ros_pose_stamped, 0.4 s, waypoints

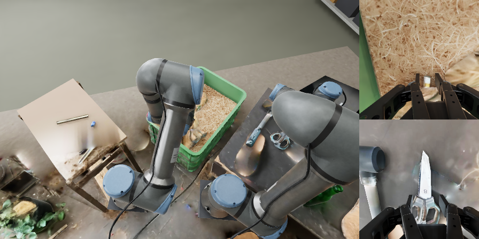R 377 -580 58, -1 0 -100, -58 -82 0, 52. L 438 -37 -197, 0 1 -100, 78 -62 0, 32. Camera -164 -17 973, 51 2 -86, 8 -100 2
right_pose: {position: {x: 0.3769, y: -0.5801, z: 0.0582}, orientation: {x: 0.953, y: -0.302, z: -0.006, w: 0.001}}
right_gripper: {position: 0.0522}
left_pose: {position: {x: 0.4377, y: -0.0375, z: -0.1969}, orientation: {x: -0.900, y: -0.436, z: -0.002, w: 0.002}}
left_gripper: {position: 0.0317}

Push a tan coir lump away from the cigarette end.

right_pose: {position: {x: 0.3785, y: -0.5803, z: 0.0924}, orientation: {x: 0.953, y: -0.302, z: -0.004, w: 0.001}}
right_gripper: {position: 0.0523}
left_pose: {position: {x: 0.4226, y: -0.0559, z: -0.1924}, orientation: {x: -0.905, y: -0.425, z: -0.002, w: 0.003}}
